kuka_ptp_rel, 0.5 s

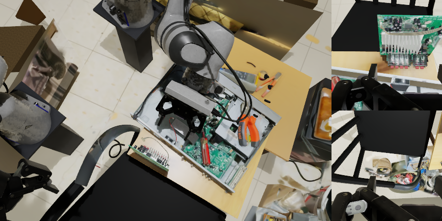R joints 17 -67 -23 -159 -27 122 10, 351 -365 387, 48 -1 -88, 0 100 -2, 89. L joints -130 -34 99 -142 -69 170 -54, 441 -34 144, 11 -76 -64, -99 -14 0, 89. Camera 526 -175 959, -17 22 -96, 79 61 0

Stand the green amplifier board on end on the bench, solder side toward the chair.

R: GRIP(88.3)
L: PTP_REL {A1 0.24, A2 -0.46, A3 -0.25, A4 -0.15, A5 0.83, A6 0.46, A7 -0.56}
